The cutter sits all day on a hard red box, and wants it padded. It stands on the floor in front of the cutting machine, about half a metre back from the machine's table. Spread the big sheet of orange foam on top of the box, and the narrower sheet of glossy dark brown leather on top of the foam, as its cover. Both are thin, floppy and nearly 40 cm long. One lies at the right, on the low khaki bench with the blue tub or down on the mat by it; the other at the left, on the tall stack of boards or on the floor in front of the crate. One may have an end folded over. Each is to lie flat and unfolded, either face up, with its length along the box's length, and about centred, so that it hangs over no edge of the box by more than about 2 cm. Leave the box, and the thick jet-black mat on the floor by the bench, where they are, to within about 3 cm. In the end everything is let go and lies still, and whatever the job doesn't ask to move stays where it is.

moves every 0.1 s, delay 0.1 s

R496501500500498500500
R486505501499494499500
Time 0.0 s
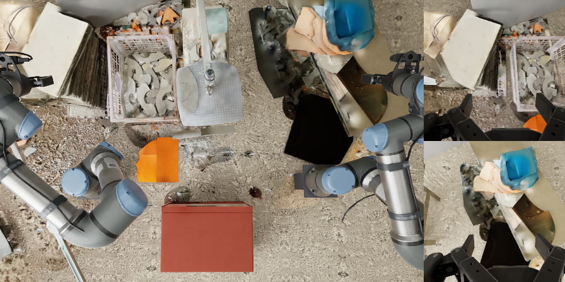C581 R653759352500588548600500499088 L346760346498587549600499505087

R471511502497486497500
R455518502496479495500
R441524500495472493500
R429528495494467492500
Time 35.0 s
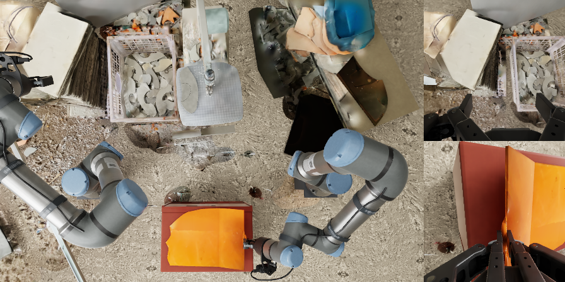C581 R543843188458591500409458499009 L346760346498587549600499505087

R504513499
R504513499
R503512499
R504512499
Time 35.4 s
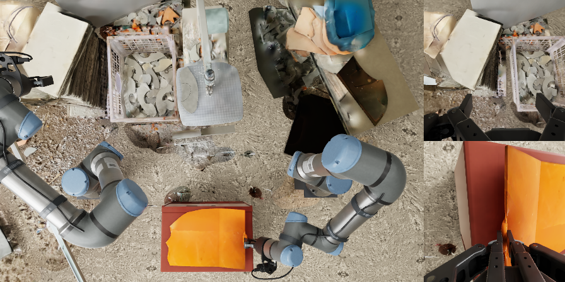C581 R544847188458591500409458499009 L346760346498587549600499505087

R504513499
R504512499
R503511499
R503510499
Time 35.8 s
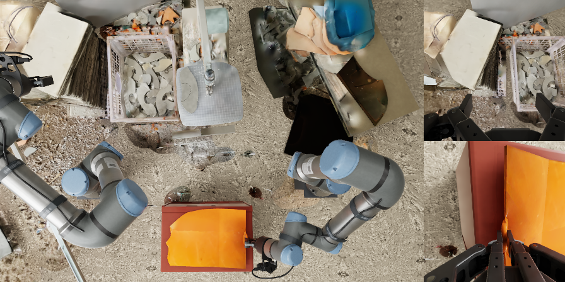C581 R546851188458591500409458499009 L346760346498587549600499505087

R503509499
R502507500
R502504500500501500522
R501502500500501500522
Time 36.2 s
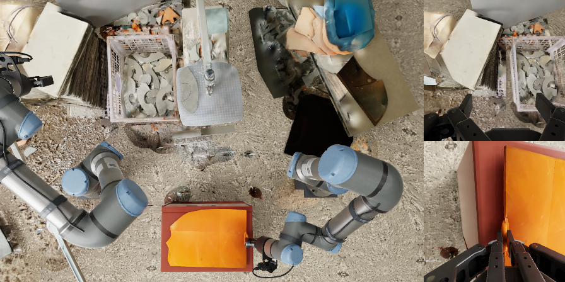C581 R546854188458591500409458499009 L346760346498587549600499505087

R501501500500500500522
R500501501500500500513
hold
hold
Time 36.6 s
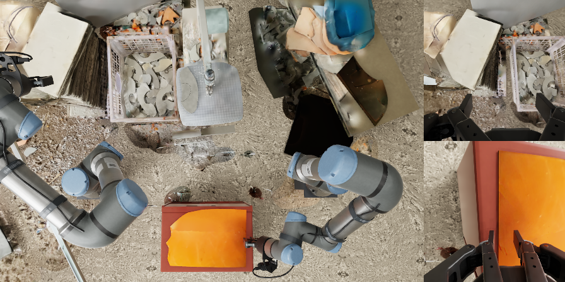C581 R546854188458591500409458500031 L346760346498587549600499505087

hold
hold
hold
hold
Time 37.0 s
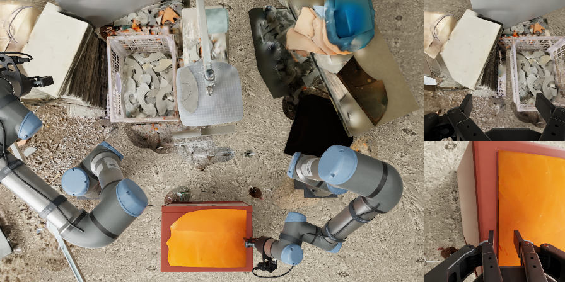C581 R546854188458591500409458500031 L346760346498587549600499505087

hold
R502494500
R505489500
R507484499
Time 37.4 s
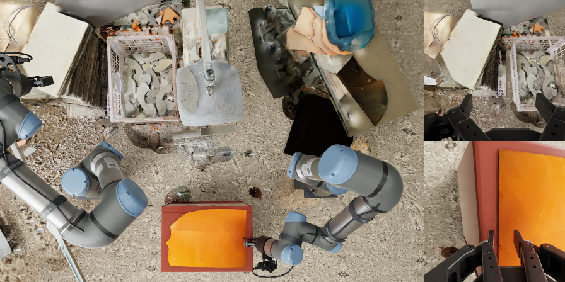C581 R547853188458591501409458500031 L346760346498587549600499505087

R507484498
R505488498
R502493498
R500498499
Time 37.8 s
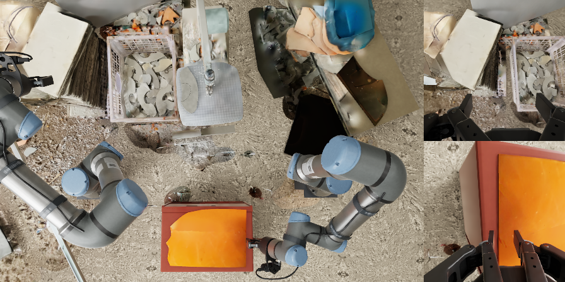C581 R549849188458591501409458500031 L346760346498587549600499505087

R500498499
hold
hold
hold
hold
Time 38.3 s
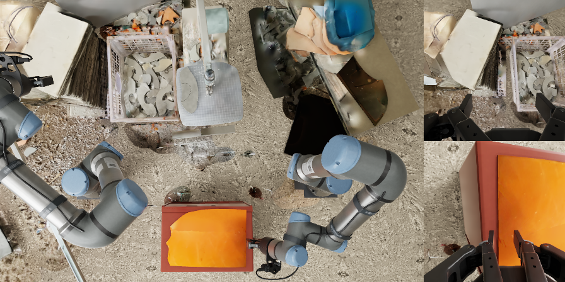C581 R549848188458591500409458500031 L346760346498587549600499505087

R498499503
R492497513500504500500
R484493529499510499500
R478489546499517497500
R475485560498522496500
R474483574498526496500
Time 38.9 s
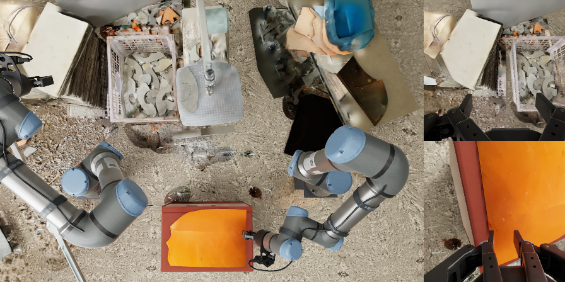C581 R543845200460592505409460513031 L346760346498587549600499505087

R478480587497530496500
R484477597497533496500
R494475604496535496500
R505474608496536496500
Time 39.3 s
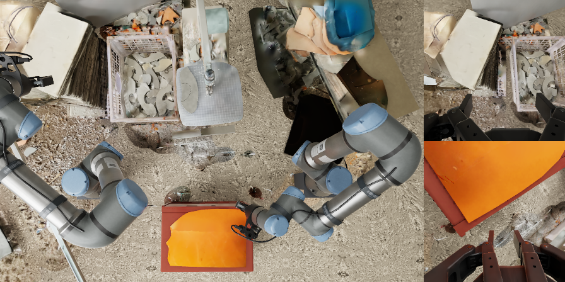C581 R537838232469594516419466548031 L346760346498587549600499505087

R518474609496538496500
R531474605496538496500
R542474598495538496500
R551475590495537497500
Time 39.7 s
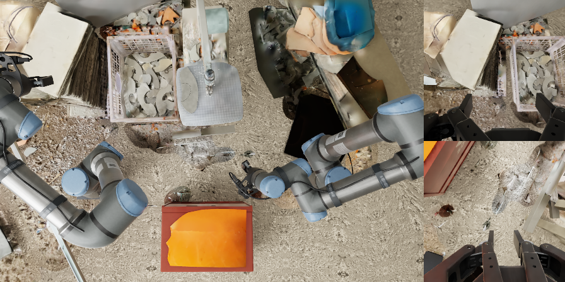C581 R545829271484596522449472582031 L346760346498587549600499505087

R557476579495535498500
R560479566496533498500
R559481553496530499500
R554484540496526499500
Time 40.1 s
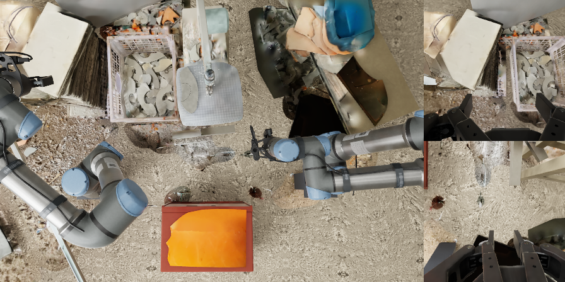C581 R566821299497598521489479597031 L346760346498587549600499505087

R546487529497521500500
R535490520498515499500
R522494511499509500500
R510497505499504500500
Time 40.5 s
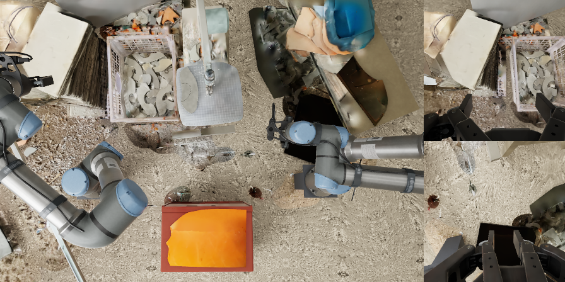C581 R583816310503598518514482597031 L346760346498587549600499505087

R502499501
hold
hold
hold
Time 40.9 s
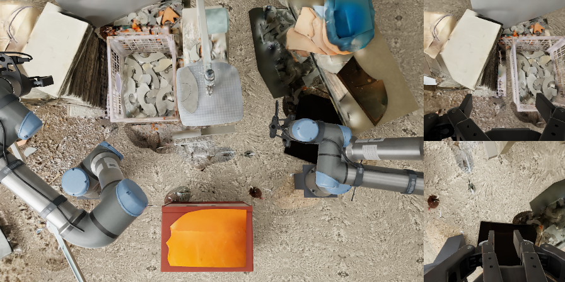C581 R584816310503598517515483597031 L346760346498587549600499505087

hold
R500500501
R501501505500503500500
R503502511499506500500
R505503518499510500500
R507504525499512500500
R510506532499516500500
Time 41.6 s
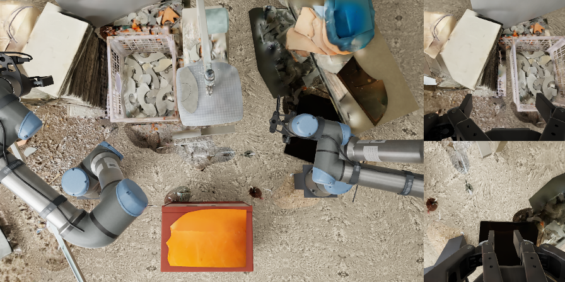C581 R585817315504599516525484595031 L346760346498587549600499505087

R513508538499518501500
R519510543498521501500
R524512547498523501500
R532514552498525501500
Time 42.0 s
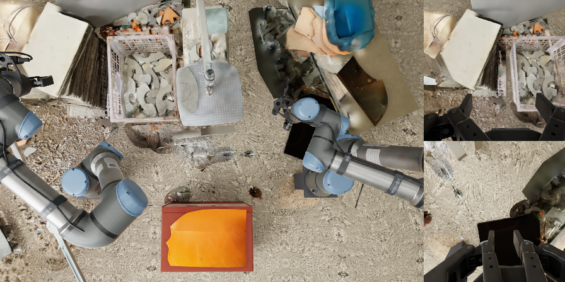C581 R590819328507599513545486588031 L346760346498587549600499505087

R539517555499526501500
R549520557498527502500
R558523557498529502500
R568525555498530502500
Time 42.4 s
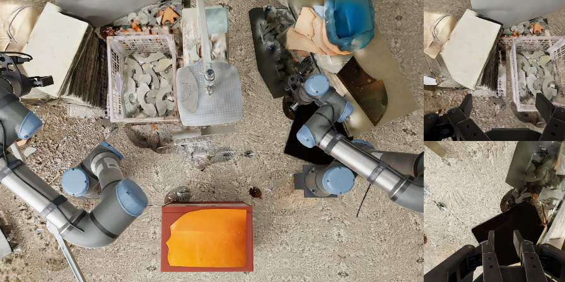C581 R609827351508599507575489565031 L346760346498587549600499505087

R577528551499531502500
R586531545499531502500
R594533538499531502500
R601535529499530502500
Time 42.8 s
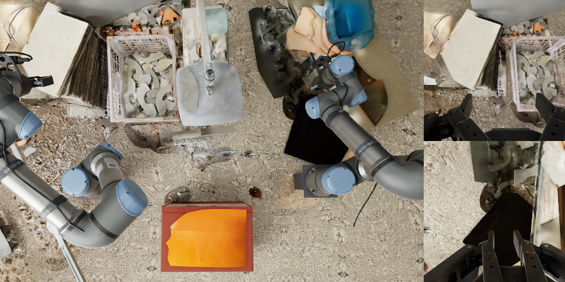C581 R639838367508600503595492531031 L346760346498587549600499505087

R606537519499530503500
R607538509500529503500
R607538498500529503500
R604538488500527502500
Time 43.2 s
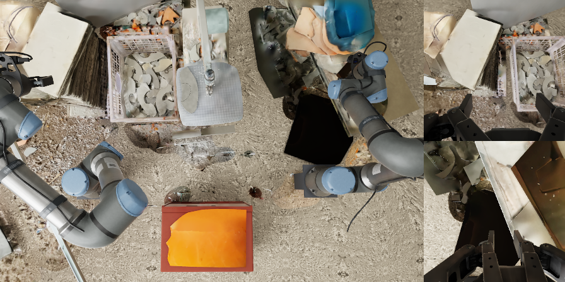C581 R673850372505600500600495498031 L346760346498587549600499505087

R600538479500526502500
R593537473500524502500
R585535467501523502500
R575532464501520502500
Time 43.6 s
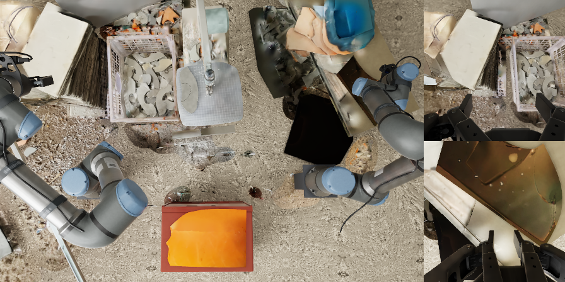C581 R709863364502600499594498466031 L346760346498587549600499505087

R564529464501518501500
R553525467500515501500
R541520471500512501500
R529515477500509501500
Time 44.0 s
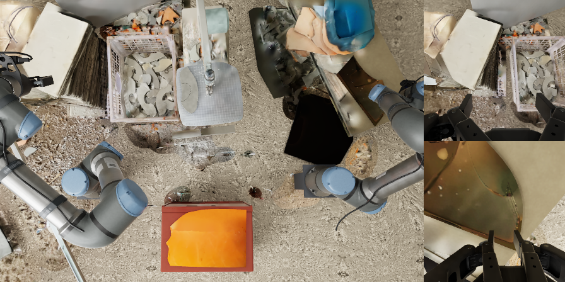C581 R732873351500600500584499447031 L346760346498587549600499505087

R517509486501505500500
R507504494
R502501498
hold
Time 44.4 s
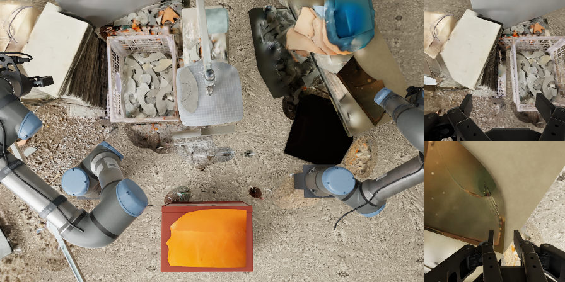C581 R738876346500600501581500441031 L346760346498587549600499505087

hold
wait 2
R500506501499500500511
R502512502499500500511
R503516503500500500510
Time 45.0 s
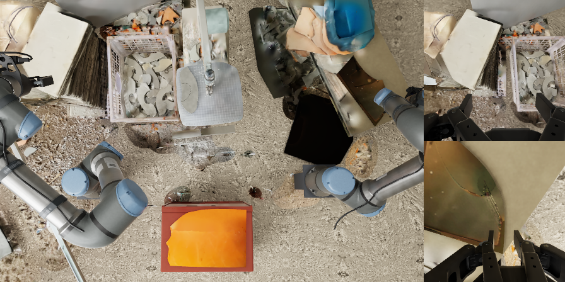C581 R738878346500600500581500441036 L346760346498587549600499505087

R503516504
R503515504
R503514504500499500500
R502510503
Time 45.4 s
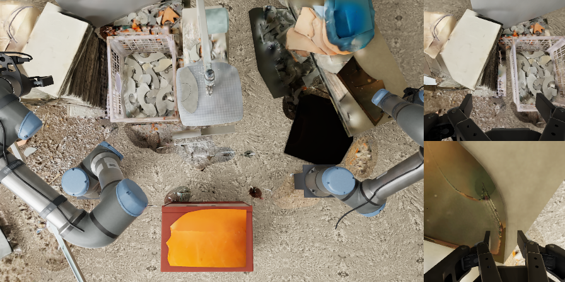C581 R739884347500600500581500441042 L346760346498587549600499505087

R502509502
R501509501
R502510501
R501508501
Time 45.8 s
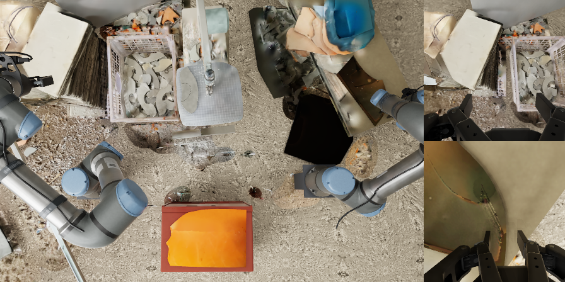C581 R739888347500600500582500442042 L346760346498587549600499505087

R501507501
R500507501
R500505501500500500460
R500502501500500500460
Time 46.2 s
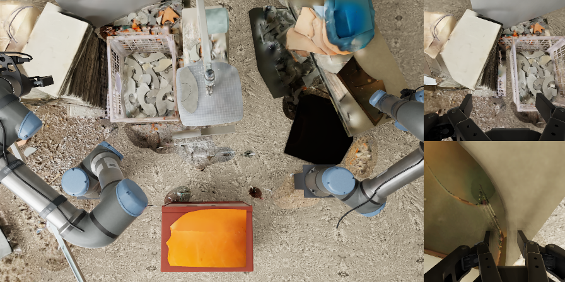C581 R740890347500600500582500442041 L346760346498587549600499505087

R500499501500500500460
R499498499499500500475
R500499500500500499490
R499498500500500500492
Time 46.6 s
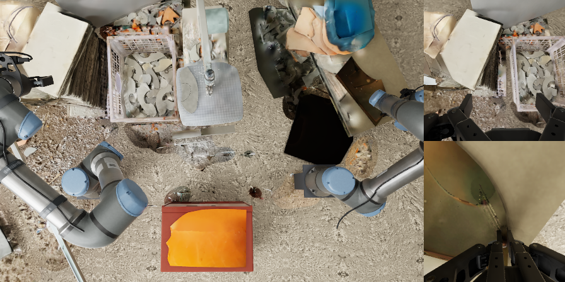C581 R739890348500600500582500442009 L346760346498587549600499505087

R500498501500500500492
R500498501500500500492
hold
hold
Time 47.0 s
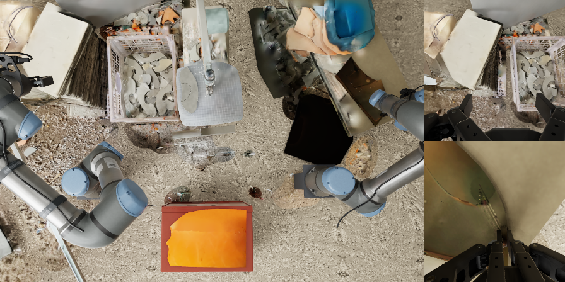C581 R739890348500600500582500442009 L346760346498587549600499505087

hold
hold
R500494501
R500488501
R499483502
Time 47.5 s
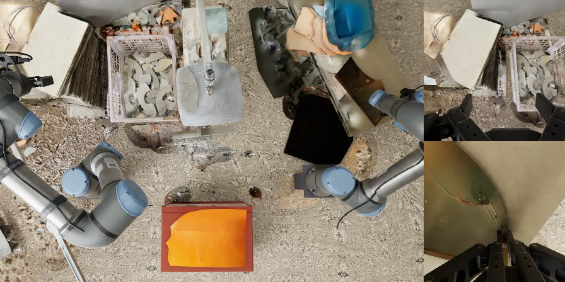C581 R739888348500600500582500442009 L346760346498587549600499505087

R499483502
R499488502
R500494501
hold
